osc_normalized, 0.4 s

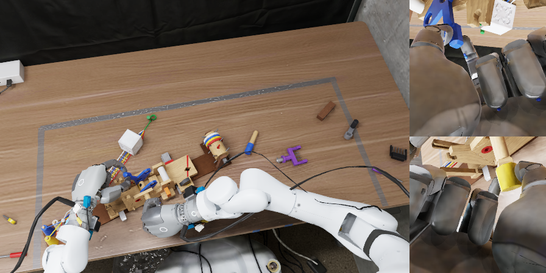R 386 159 76, 73 26 -64, 29 -95 -6, 21, tips -60 -148 231, -57 -177 232, -30 -145 134, -9 -147 131, 10 -153 122. L 489 217 125, 27 -59 -76, 94 33 8, 11, tips -57 157 220, -57 179 222, -30 153 127, -9 155 123, 10 161 115. Camera 47 80 1131, 46 -9 -88, -19 -98 0

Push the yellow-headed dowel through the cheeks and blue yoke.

[0.034, 0.008, 0.000, 0.000, 0.000, 0.000, 1.00, 0.000, 0.000, 0.000, 0.000, 0.000, 0.000, 0.000, 0.000, 0.000, 0.000, 0.000, 0.000, 0.000, 0.000, 0.000, 0.000, 0.000, 0.000, 0.000, 0.000, 0.000, 1.00, 0.000, 0.000, 0.000, 0.000, 0.000, 0.000, 0.000, 0.000, 0.000, 0.000, 0.000, 0.000, 0.000, 0.000, 0.000]
